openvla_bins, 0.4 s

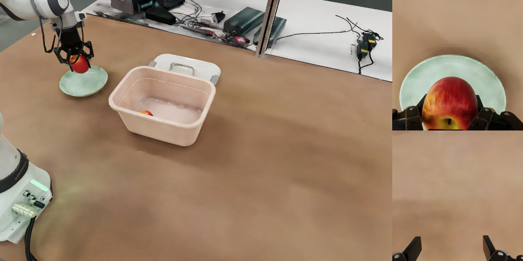R 693 -234 515, 1 59 81, 94 28 -21, 87. L -485 -265 1057, 4 74 67, 92 -29 27, 67. Camera 728, 1 -63 -78

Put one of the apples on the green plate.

128 128 128 128 128 128 253 129 141 142 127 128 128 79
